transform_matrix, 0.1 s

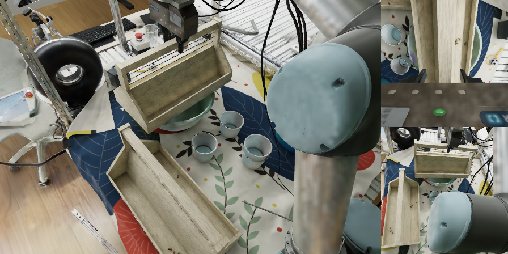R 649 33 294, 1 0 -100, 100 4 1, 61. Camera 130 399 705, 47 -40 -79, -63 -77 1
matrix: -0.040 0.999 0.006 0.649 0.999 0.040 -0.001 0.033 -0.001 0.006 -1.000 0.294; gripper: 0.061

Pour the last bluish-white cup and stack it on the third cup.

matrix: -0.048 0.998 0.030 0.642 0.997 0.046 0.059 0.031 0.057 0.033 -0.998 0.324; gripper: 0.101
